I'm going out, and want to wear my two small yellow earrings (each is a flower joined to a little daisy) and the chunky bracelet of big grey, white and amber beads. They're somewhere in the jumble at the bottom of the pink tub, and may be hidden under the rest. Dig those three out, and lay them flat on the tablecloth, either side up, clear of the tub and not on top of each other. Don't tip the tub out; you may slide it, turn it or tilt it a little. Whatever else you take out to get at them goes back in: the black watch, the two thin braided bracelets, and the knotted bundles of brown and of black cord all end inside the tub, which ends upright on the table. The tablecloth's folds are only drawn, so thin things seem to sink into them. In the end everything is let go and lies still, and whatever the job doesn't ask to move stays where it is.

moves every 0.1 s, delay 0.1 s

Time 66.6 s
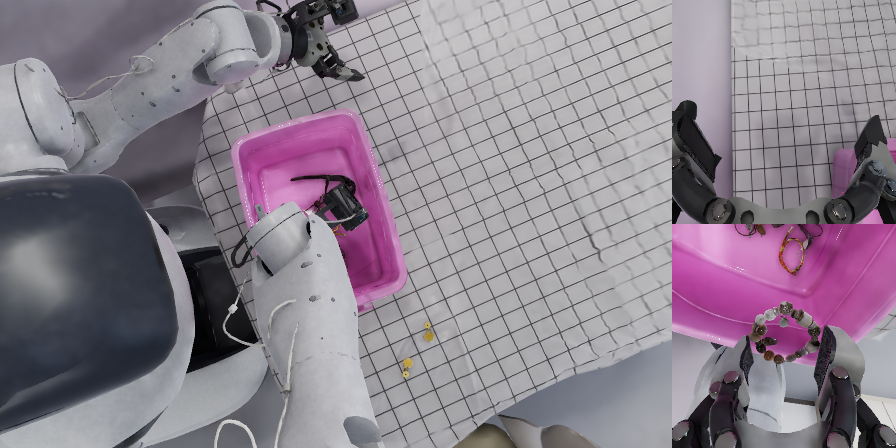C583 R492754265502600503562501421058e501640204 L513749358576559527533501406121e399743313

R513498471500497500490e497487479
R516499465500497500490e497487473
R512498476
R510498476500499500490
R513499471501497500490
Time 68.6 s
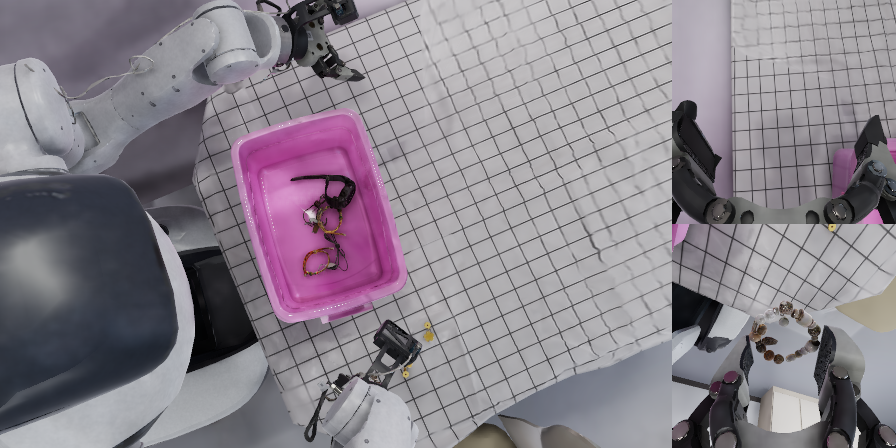C583 R515757210502600502580500440058e495633164 L513749358576559527533501406121e399743313

R505528491501494500490
R502536488500495502490
R500523492
R498524497500497501490e512519499
R499531501501494500490e516525503
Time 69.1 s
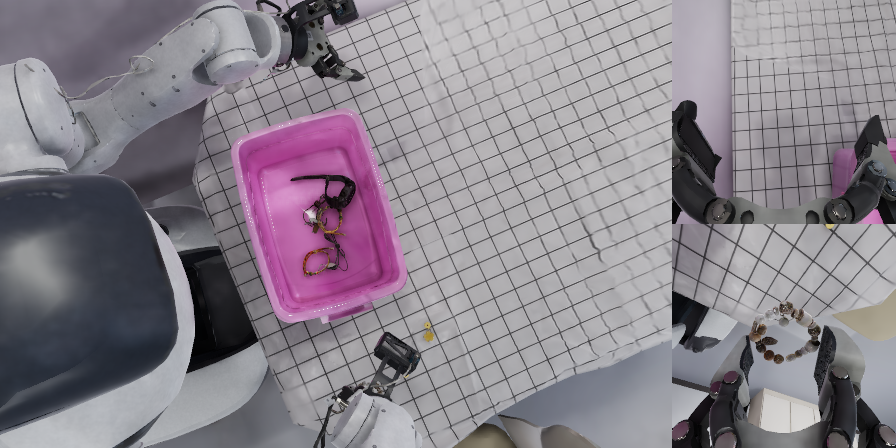C583 R517767206501600502584500445058e499638164 L513749358576559527533501406121e399743313

R496538500501495501490
R497526500500497501490
R497526500
R500532502
R497538499
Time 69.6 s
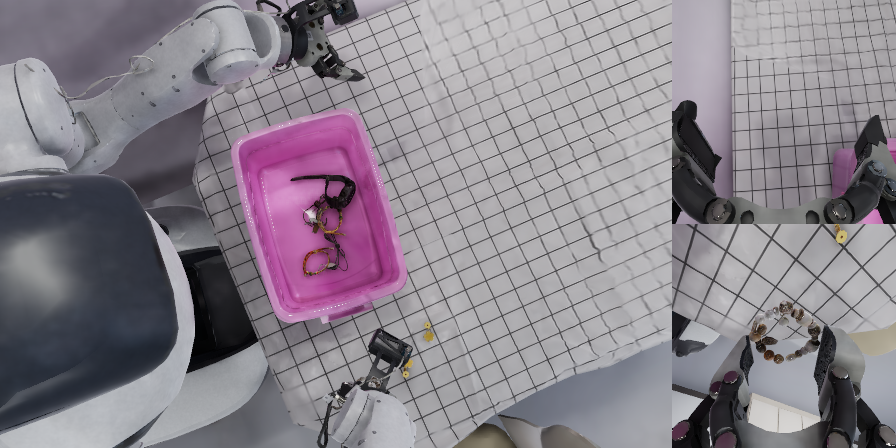C583 R518783206502600503588500452058e507650167 L513749358576559527533501406121e399743313

R497526500e508524501
R497525500e507524499
R498527501
R497527499
R498522500
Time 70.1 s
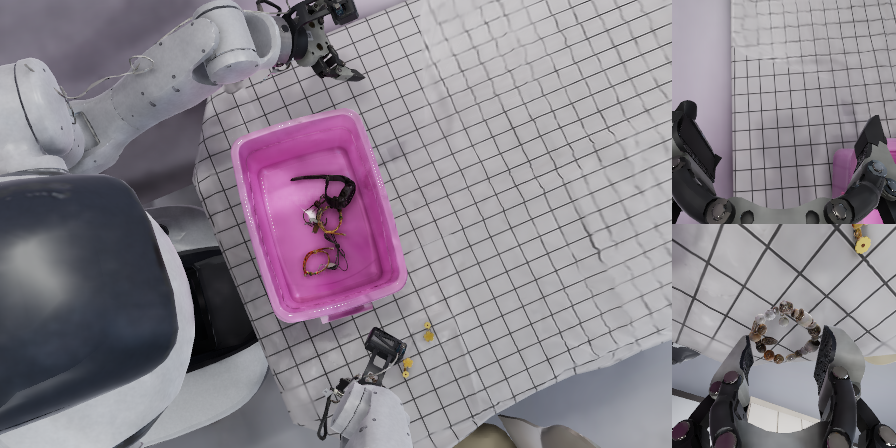C583 R518797206501600503588500452058e511662170 L513749358576559527533501406121e399743313

R499518501
R499511501
R499509501
R500509502
R499509501
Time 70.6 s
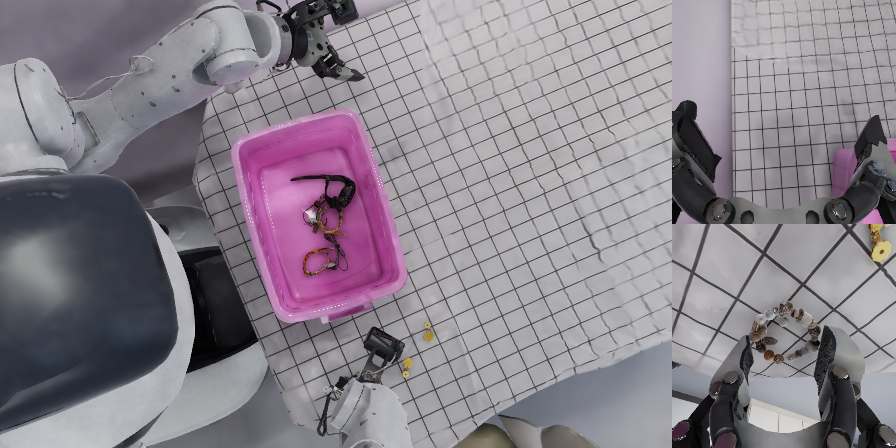C583 R518804206501600503588500452058e513669172 L513749358576559527533501406121e399743313

R499508501
R499507501
R500507501e500509497
R500508501e500509497
R499505500
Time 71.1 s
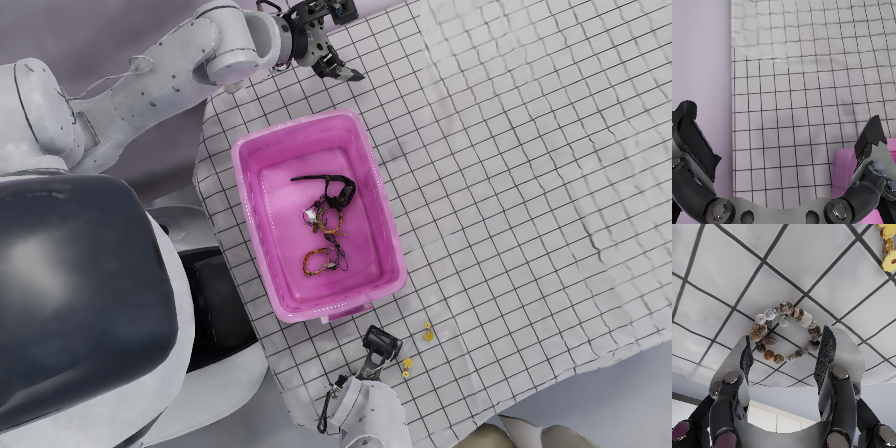C583 R518808206501600503588500453058e513672172 L513749358576559527533501406121e399743313

R499502499500501500514
R500501500500501500513
R500501499500500500510
hold
hold
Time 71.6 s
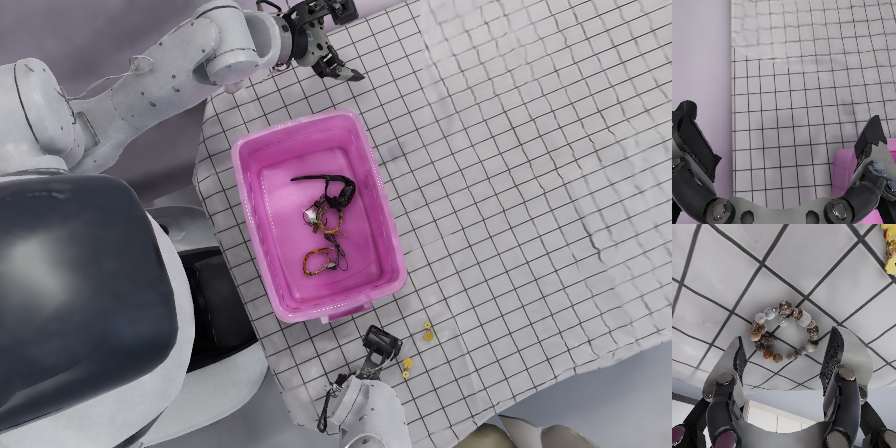C583 R518809206502600503588500453069e513672172 L513749358576559527533501406121e399743313

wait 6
R500482500
R500463500
R503453502
R503453502e487467476
R502453502e484469474
